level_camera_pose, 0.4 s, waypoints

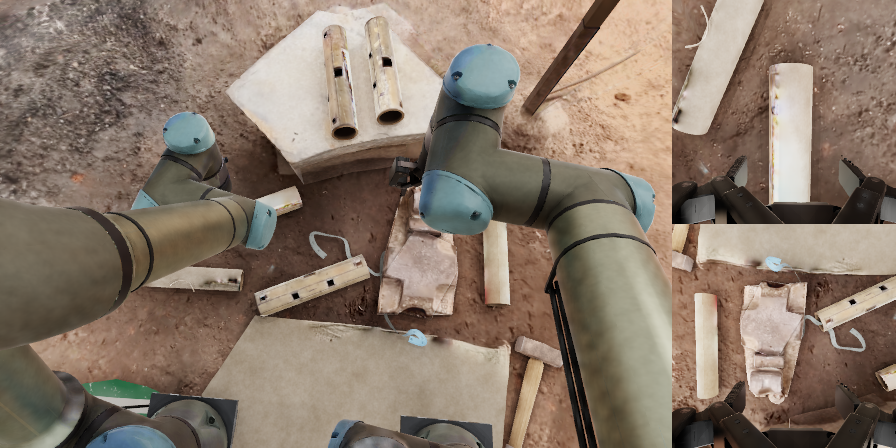R 150 665 288, 0 100 0, -100 0 8, 87. L -280 871 341, -8 100 -4, -40 0 92, 87. Camera 796, -2 94 33, 100 2 0
R538666322500600500400500508087 L430718335492600496460500592087

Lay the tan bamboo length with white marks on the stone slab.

R538666322500600500400500508088 L428736335492600496461500592087
